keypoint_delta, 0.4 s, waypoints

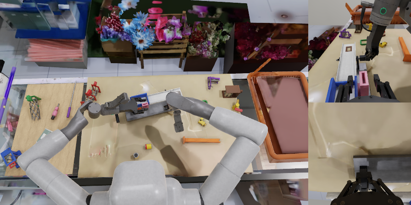R 88 1058 431, -3 96 26, -97 4 -26, 12. L -55 990 420, 94 26 24, 24 1 -97, 44. Camera 1125, -1 92 40, 100 1 0

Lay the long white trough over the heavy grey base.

R497500503491500499513500505 L499499500501500497499501506
